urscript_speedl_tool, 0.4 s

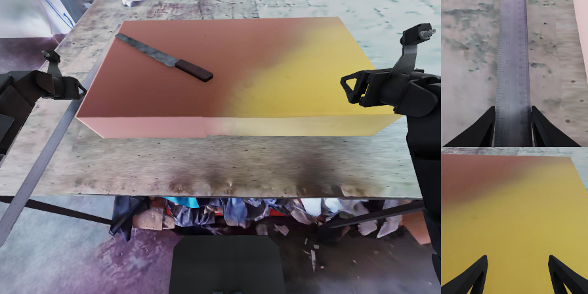R 326 289 353, -13 46 88, 99 1 14, 63. L -513 449 494, -3 78 63, 100 1 2, 37. Base. Camera 503, -1 86 50, 100 1 0

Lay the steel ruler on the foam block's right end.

speedl(in_tool([0.000, 0.000, 0.000, 0.00, 0.00, 0.00]), a=5) # right
rq_move(91) # right
speedl(in_tool([0.150, 0.005, -0.084, 0.01, 0.01, -0.02]), a=5) # left
rq_move(195) # left
set_base([0.000, 0.000, 0.000])
